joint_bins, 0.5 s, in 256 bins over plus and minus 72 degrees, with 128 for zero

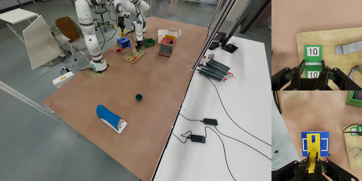R joints 51 6 42 -123 -3 128 24, -33 22 211, 0 -1 -100, 95 -31 0, 17. L joints 60 -49 -126 -114 -55 131 -22, 244 -7 27, -1 0 -100, -15 -99 0, 49. Camera 882 -1151 891, -31 49 -81, 86 51 -2

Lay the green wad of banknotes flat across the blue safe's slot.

128 128 128 128 128 128 128 1 123 133 135 126 134 124 125 116
